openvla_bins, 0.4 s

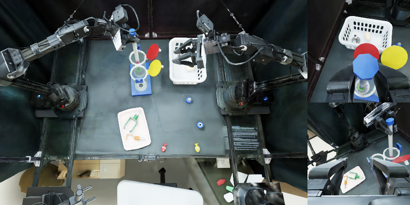R 80 -169 667, -92 7 38, 19 -77 61, 43. L -76 -283 802, 82 -4 57, 25 93 -28, 14. Camera 1021, 0 -29 -96

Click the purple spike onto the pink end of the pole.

128 128 128 128 128 128 184 125 129 134 128 128 128 0
